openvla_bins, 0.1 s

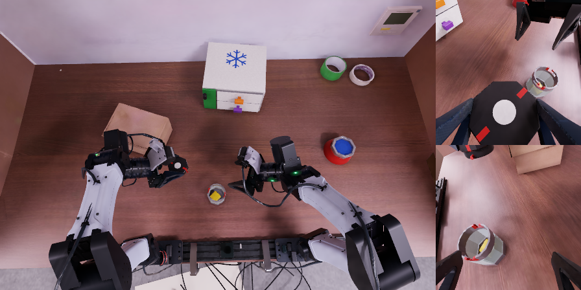R 57 93 804, -85 11 52, 28 -74 61, 88. L -123 63 761, 82 0 58, 33 82 -47, 58. Camera 894, 0 -36 -93

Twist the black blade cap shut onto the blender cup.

128 131 130 136 121 117 242 129 128 128 128 129 128 108
